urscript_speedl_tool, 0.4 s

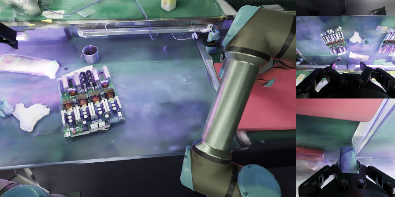R 378 734 943, -10 56 82, -99 0 -12, 61. L -398 363 443, -2 87 50, -100 1 -7, 88. Camera 801, 1 80 60, 100 -1 0

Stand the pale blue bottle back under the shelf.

speedl(in_tool([0.008, -0.001, 0.007, 0.00, 0.00, 0.00]), a=5) # right
rq_move(196) # right
speedl(in_tool([0.000, 0.000, 0.000, 0.00, 0.00, 0.00]), a=5) # left
rq_move(0) # left
